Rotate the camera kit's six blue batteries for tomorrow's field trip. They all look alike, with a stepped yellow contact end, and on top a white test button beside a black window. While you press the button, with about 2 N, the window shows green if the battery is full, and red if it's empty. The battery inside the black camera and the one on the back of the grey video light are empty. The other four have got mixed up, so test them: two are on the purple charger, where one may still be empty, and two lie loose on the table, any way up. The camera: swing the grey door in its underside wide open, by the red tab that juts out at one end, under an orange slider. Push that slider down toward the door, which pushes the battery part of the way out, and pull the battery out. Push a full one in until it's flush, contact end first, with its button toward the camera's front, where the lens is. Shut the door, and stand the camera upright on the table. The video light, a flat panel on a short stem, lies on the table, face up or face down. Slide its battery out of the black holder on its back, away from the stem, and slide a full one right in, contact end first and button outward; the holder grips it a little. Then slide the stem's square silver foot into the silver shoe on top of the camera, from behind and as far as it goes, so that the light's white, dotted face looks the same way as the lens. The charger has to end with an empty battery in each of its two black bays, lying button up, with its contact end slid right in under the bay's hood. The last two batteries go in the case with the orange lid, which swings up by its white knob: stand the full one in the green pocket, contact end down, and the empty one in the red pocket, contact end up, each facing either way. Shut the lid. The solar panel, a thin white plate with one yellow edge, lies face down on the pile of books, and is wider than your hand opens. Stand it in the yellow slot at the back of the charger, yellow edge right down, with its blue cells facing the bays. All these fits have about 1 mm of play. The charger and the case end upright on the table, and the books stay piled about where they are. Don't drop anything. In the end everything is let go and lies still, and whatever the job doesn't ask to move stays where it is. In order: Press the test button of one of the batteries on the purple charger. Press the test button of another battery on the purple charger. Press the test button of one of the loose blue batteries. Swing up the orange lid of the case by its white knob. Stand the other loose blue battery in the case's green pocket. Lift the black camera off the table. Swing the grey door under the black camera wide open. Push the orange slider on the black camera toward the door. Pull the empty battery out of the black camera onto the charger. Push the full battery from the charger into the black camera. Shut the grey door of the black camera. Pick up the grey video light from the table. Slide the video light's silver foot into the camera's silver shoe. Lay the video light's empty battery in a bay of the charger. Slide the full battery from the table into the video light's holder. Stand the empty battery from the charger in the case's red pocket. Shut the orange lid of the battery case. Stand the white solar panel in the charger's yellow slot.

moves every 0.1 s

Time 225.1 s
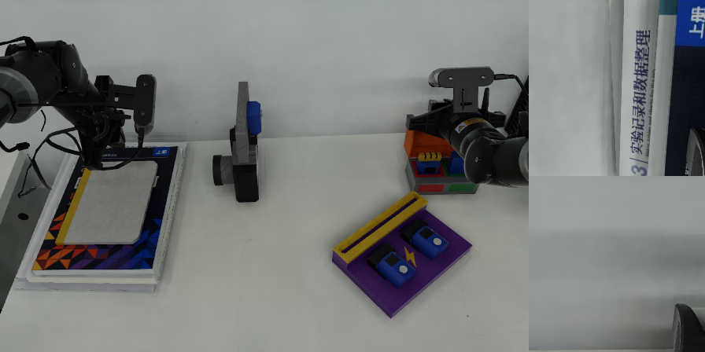C548 R568621401499534594600500501016 L436621384502592539497539408000

R500501499500500500495
R500501499500500500505
hold
R499495491498500500500
R498489483497500500500
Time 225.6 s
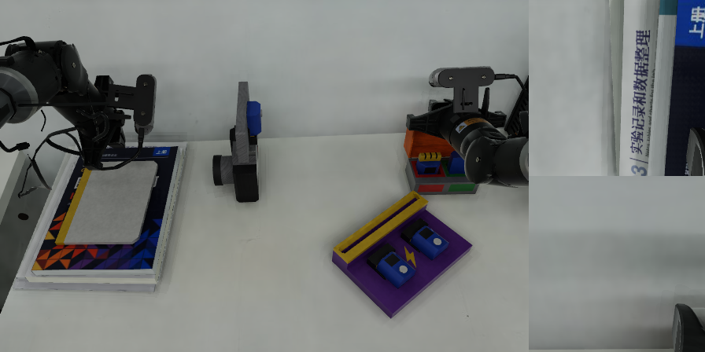C548 R568621401499534594600500501016 L436621384502592539497539408000

R498486475496500500500
R498487471495500500500
R498490469494500500500
R499493467494500500500
R499498467494500500500
